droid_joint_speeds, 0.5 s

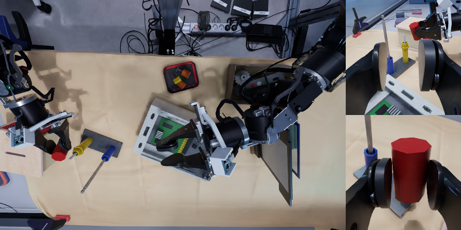R joints 3 59 -30 85 49 -1 15, 386 -308 150, 95 23 -18, 26 -95 16, 33. L joints -33 -38 50 101 -50 -28 0, 333 -20 255, 30 -95 13, -95 -30 -1, 29. Camera 148 1 553, 32 -1 -95, -1 100 -2

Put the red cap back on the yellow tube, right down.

[0.15, -0.39, 0.11, -0.21, -0.02, -0.10, 0.29, 1.00, 0.00, 0.00, 0.00, 0.00, 0.00, 0.01, 0.00, 0.66]
